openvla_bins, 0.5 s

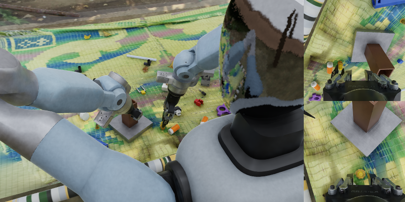R 47 90 1177, -24 73 64, 2 -65 76, 32. L -55 49 1057, 23 23 95, -79 -53 32, 30. Camera 883, 0 -75 -66

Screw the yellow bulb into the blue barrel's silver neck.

128 128 128 127 128 128 0 128 128 128 128 128 128 74
